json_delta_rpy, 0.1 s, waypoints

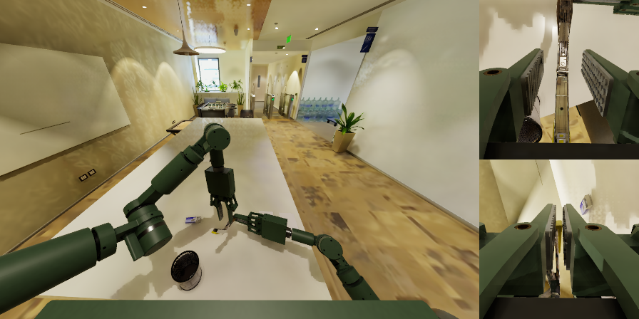R 490 9 97, 39 91 -14, -27 -3 -96, 6. L 442 53 167, -16 -7 -98, -38 -92 13, 35. Base. Camera 106 -1 646, 85 0 -52, 0 -100 0

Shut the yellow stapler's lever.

{"right": {"position": {"x": -0.2, "y": 0.2, "z": 0.2}, "rotation": {"roll": -0.7, "pitch": 0.1, "yaw": -0.1}, "grip": 0.00}, "left": {"position": {"x": -57.6, "y": 26.0, "z": 31.9}, "rotation": {"roll": 4.7, "pitch": 12.6, "yaw": -1.9}, "grip": 0.44}, "base": {"forward": 0.1, "left": 0.2, "turn_left": 0.0}}
